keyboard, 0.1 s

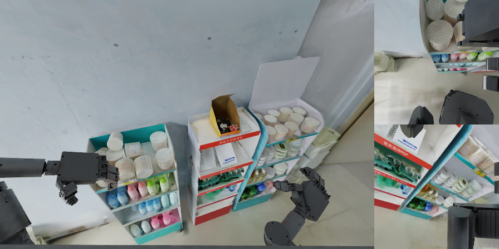R 457 669 365, -16 67 72, -98 -5 -17, 124, tips -60 -28 152, -103 -169 146, -79 -190 142, -6 -90 64. L -345 558 283, -38 91 -18, 59 39 71, 95, tips -59 62 141, -80 167 130, -59 195 128, -11 105 32. Base. Camera 778, 0 66 75, 100 0 0

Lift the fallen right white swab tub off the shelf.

L> z3 B 5 0 -0.4
